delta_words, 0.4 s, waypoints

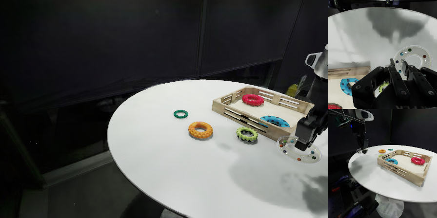R 335 274 295, -1 100 2, -87 0 -49, 22. Camera 365, -2 49 87, 100 4 0

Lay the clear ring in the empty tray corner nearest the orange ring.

R left 6 up 8 away 174 tipnear 1 ccw 1 tipright 1 close 22
